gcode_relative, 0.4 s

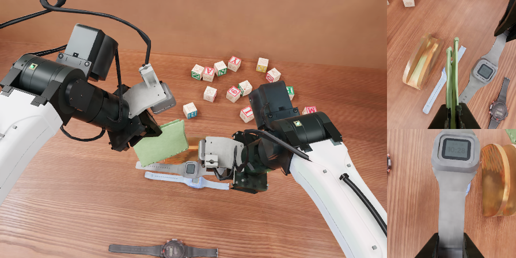R 305 -69 188, 9 44 -89, 99 4 12, 16. L 337 74 269, 19 -59 -79, -88 -46 13, 5. Camera 40 -17 805, 50 3 -87, 10 -99 2

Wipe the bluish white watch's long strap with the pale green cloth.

T1 G91 G1 X0.0 Y0.0 Z0.0 A0.0 B0.0 C0.0 S0.0
T2 G91 G1 X-8.1 Y1.5 Z-2.8 A-6.8 B6.5 C8.6 S0.0
